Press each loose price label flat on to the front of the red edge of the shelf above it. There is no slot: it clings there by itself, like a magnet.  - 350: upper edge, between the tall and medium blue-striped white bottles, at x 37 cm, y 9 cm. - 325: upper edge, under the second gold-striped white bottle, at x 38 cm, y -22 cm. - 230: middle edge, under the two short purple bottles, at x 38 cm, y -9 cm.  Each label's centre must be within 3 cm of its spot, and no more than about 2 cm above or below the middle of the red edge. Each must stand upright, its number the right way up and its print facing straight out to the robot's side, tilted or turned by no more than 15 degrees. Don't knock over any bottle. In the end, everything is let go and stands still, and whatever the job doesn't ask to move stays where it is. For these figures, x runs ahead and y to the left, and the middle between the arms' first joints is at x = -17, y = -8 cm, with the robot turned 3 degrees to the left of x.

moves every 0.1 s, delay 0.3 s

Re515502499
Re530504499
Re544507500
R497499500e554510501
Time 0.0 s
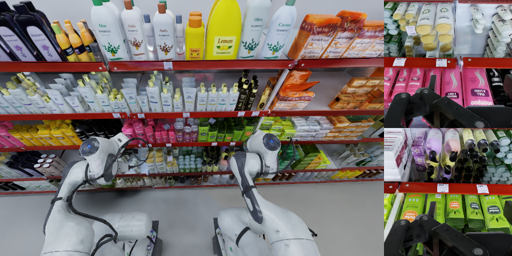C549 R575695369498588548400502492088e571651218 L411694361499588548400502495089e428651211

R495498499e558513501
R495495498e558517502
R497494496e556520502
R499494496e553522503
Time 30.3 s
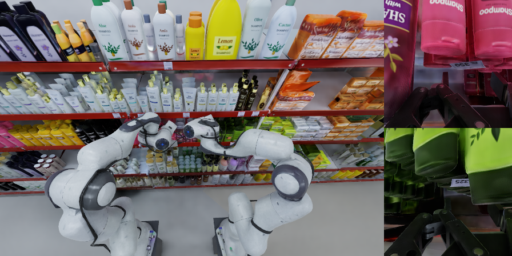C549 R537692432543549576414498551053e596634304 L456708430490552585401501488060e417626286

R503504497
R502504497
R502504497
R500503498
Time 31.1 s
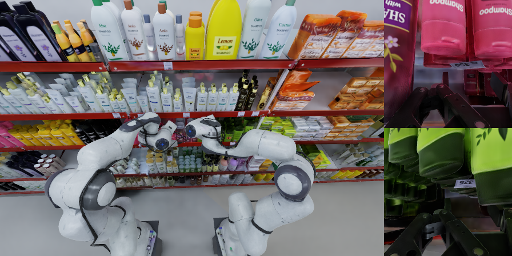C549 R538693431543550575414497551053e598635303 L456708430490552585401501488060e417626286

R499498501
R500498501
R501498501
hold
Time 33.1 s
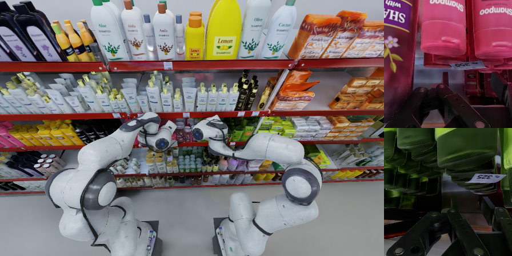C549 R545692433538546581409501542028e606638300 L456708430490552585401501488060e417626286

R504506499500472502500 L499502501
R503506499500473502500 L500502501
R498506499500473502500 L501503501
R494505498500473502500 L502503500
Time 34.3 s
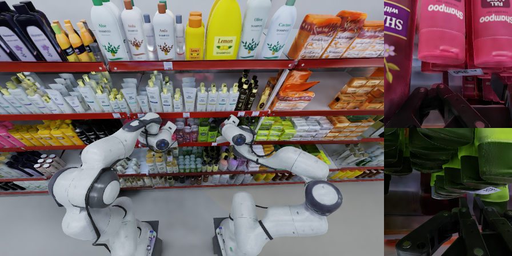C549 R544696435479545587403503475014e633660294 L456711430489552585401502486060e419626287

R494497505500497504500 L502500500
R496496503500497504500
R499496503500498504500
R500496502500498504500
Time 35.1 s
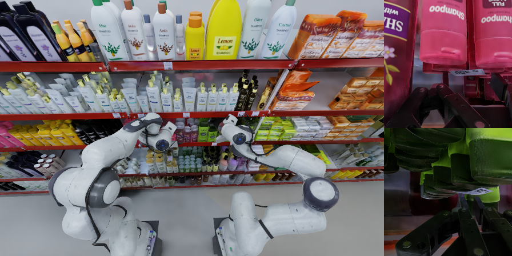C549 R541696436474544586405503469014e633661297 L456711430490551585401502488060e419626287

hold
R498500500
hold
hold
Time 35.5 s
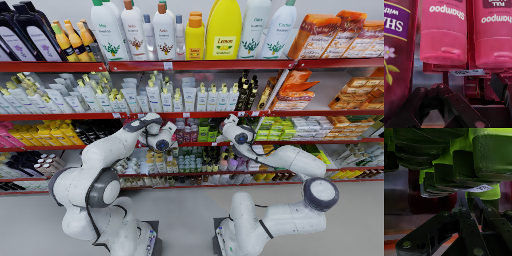C549 R541695436471543586405501468014e634663297 L456711430490551585401502488060e419626287

hold
hold
hold
L500501500500500500468
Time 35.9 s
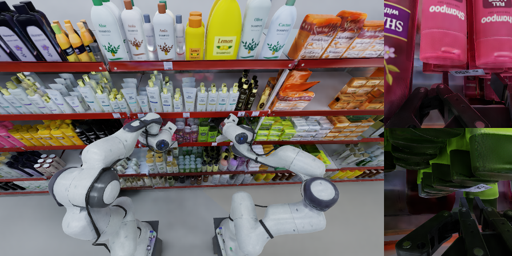C549 R540695436470543585406500467014e634664297 L456711430490551585401502488060e419626287

R501502500 L500501500500500500468
R501503500 L500501500500500500471
R502505500 L500501500500500500487
R502506499 L500501500500500500488
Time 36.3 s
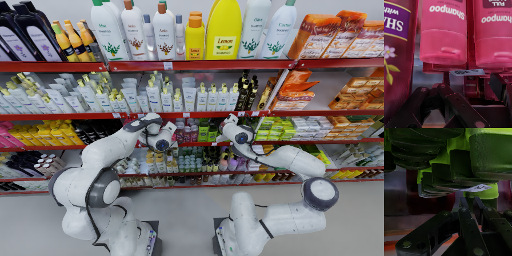C549 R540695436470543585406500467014e634664297 L456711431490551585401502488050e419626287

R502507499 L500501500500500500488
R501507499
R501507498
R500506498
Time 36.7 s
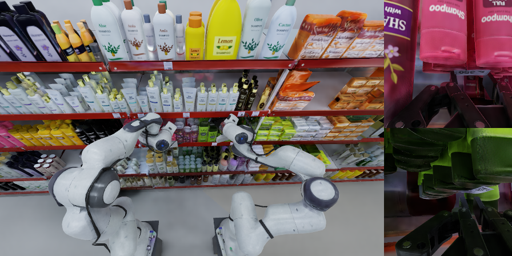C549 R541696436470544585406500467014e634664297 L456711431490551585401502488041e419626287

R499505498
R499504498
R499504498
R499503498
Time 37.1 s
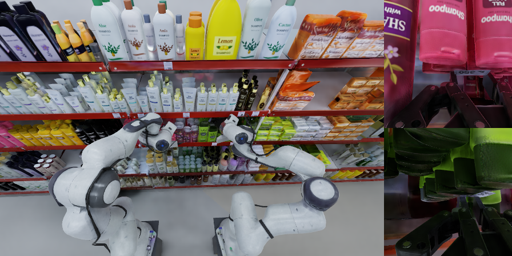C549 R541697436471544585405499468014e634664298 L456711431490551585401502487041e419626287

R499503498
R499503498
R499503498
R499503498
R499503498
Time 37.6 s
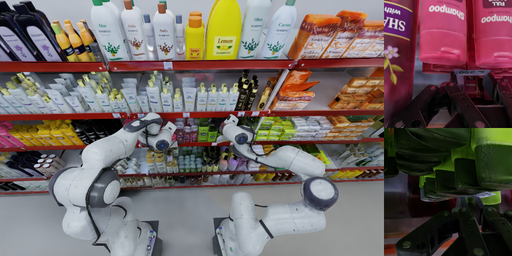C549 R541698436471544585406501467014e634664298 L456711431490551585401502487041e419626287

R499503498
R500503498
R500503498
R500503498
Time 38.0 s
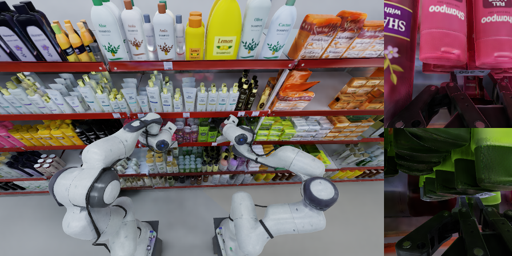C549 R541698436471543585406501467014e635664298 L456711431490551585401502488041e419626287

R500503498
R500503498
R500503499
R500503499
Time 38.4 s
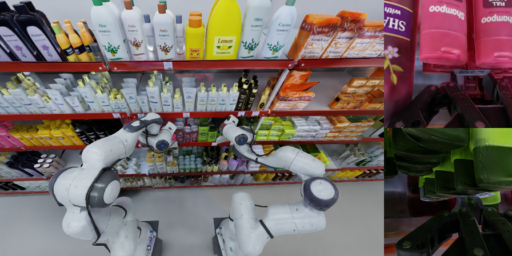C549 R541698436470543585406500467014e635665298 L456711431490551585401502488041e419626287

R501503499 L500498499
R501503499 L500495498
R503503499 L501487491
R504503499 L501479484
R506503499 L502470473
R508503499 L500463461
R507503499 L496467463
R509503499 L491465457501498499490
R510503499 L487464454503497500490
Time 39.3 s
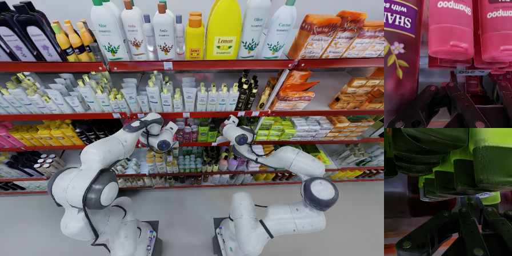C549 R541698436470543585406500467014e635665298 L459708429490550586401501488041e417626286

R510503499 L488471460503497501490
R512503499 L488469458507494503490
R513503499 L485467457512491505490
R515503499 L484463455517488507490
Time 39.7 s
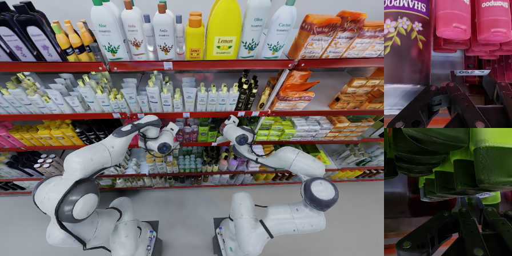C549 R541698436470543585406499467014e635665297 L460700422489547588401501487041e406628279

R516503499 L484459452521487508490
R517503499 L483459455523488508490
R517503499 L481459459524490509490
R517503499500501497500 L480462469525494509490
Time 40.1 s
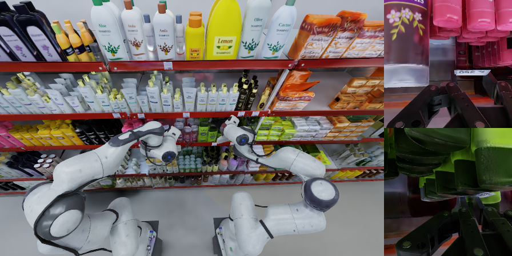C549 R542698436469542585406498467014e636665297 L460693413479536591402499478041e401629272

R517503499500501497500 L479465476526497509490
R517503499499500497500 L478468483526500509490
R517503499499500497500 L479469486526501510490
R518503499499500497500 L480470489526501510490
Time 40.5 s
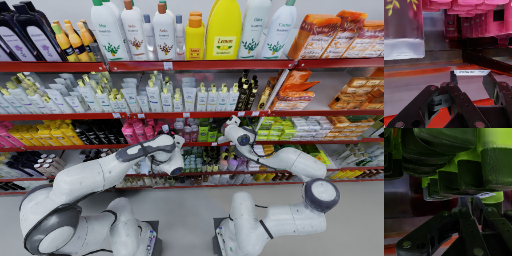C549 R543698436469542585406498467014e636666296 L460685405470515594404497471041e400629268

R518503500499501497500 L482470490526502510490
R517503500499501497500 L485472493526503509490
R517503500499501497500 L487475496525505509490
R518503500499500497500 L489478499524507508490
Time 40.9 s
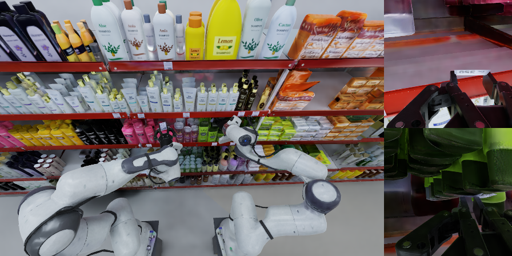C549 R545697436469542586406498467014e636666295 L458678403474488596404496473041e401629266

R518503500499500497500 L490481501522508507490
R518503500499501497500 L489485501517505505490
R518503500498501497500 L489486501514504504490
R517503500498501497500 L490485501514504503490e520496503
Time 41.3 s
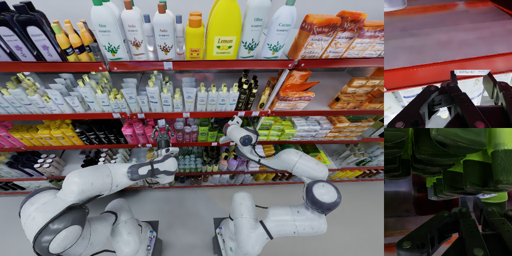C549 R546697436469541586406498467014e637666294 L457670403486460591402495483041e405628266

R516503500498501497500 L489483501514504503490e529494501
R515503500498501497500 L488485500512502503490
R516503500498501497500 L491486500511502503490
R517503500498501497500 L497485499511503504490
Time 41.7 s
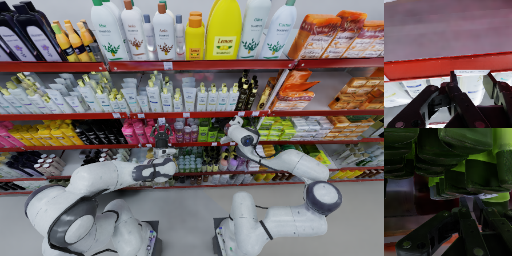C549 R548697436469541586406498467014e637666294 L457668404496448585401494491040e411626269

R517503500498501497500 L499485499509502504490
R517504500499501497500 L499487499507500504490
R515504500499501497500 L498487499506499504490
R514504500499501497500 L497485497506498503490
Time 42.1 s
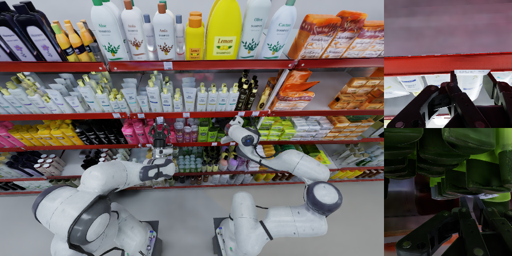C549 R549697436469541586406498467014e637666293 L455667405499442581400495495040e420625269

R513504500499500497500 L497484496505498503490
R513504500499500496500 L496485495505498502490
R513504501498501496500 L497487496504498502490
R513504501498501496500 L498491496503499502490
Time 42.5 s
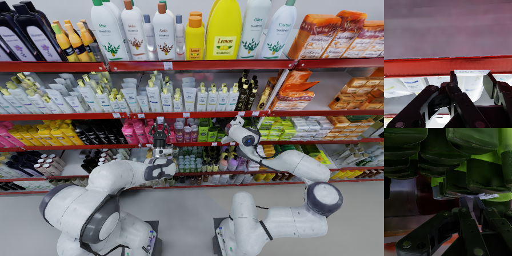C549 R549697436469541586406498467014e637667293 L455667405501441581400493496040e426625269

R513504501498501497500 L499494497
R513504501498501497500 L501497497
R513504501498501497500 L503497497
R513504501498501497500 L504498497
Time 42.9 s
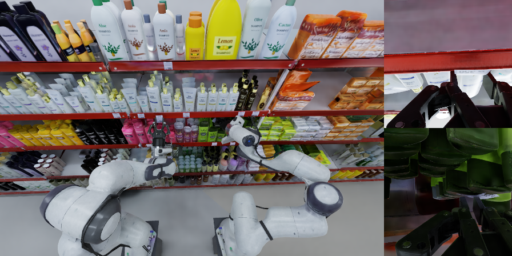C549 R549697436469541586406498467014e637667293 L454664405500438578400493495040e427625269

R513504501498501497500 L504498497
R513504501498501497500 L503498497
R513504501498501497500 L503498497
R513504501498501497500 L503498497
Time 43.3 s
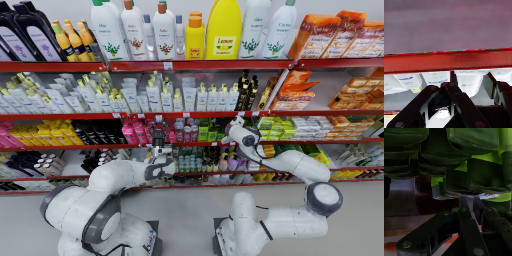C549 R549697436469541586406498467014e637667293 L454664405500438578400493494040e427625269

R513504501498501497500 L503499497
R513504501498501497500 L504500497
R513504501498501497500 L504501498
R513504501498501497500 L504501498
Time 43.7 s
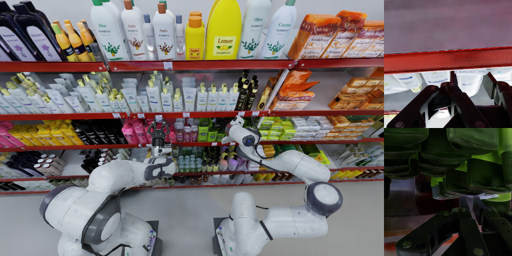C549 R549697436469541586406498467014e637667293 L454664405500437578401492494040e427625269

R513504501498501497500 L504501498
R513504501498501497500 L504501499
R513504501498501497500 L504500499
R513504501498501497500 L504500500
R513504501498501497500 L504500500
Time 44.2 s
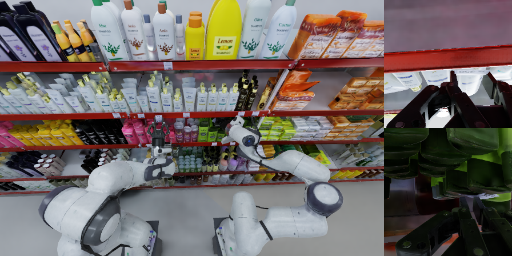C549 R549697436469541586406498467014e637667293 L454664404500437578401492494040e426625268

R513504501498501497500 L504500500
R513504501498501497500 L504500500
R513504501498501497500 L503500500
R513504501498501497500 L502500500
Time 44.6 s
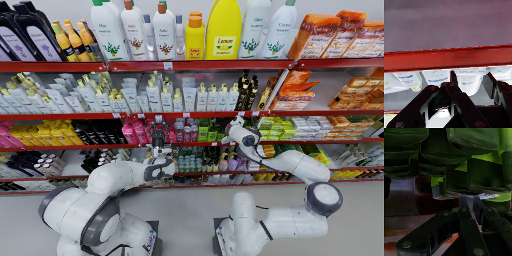C549 R549697436469541586406498467014e637667293 L454664404500438578401492494040e426625268

R513504501498501497500
R513504501498501497500
R514504501498501497500 L502500502
R514504501498501497500 L503500503
R516504501498501497500 L503500506
R517504501498501497500 L504499509
R519504501498501497500 L505499513501501501490
R519504501498501497500 L505500516
R518504501498501497500 L505500516
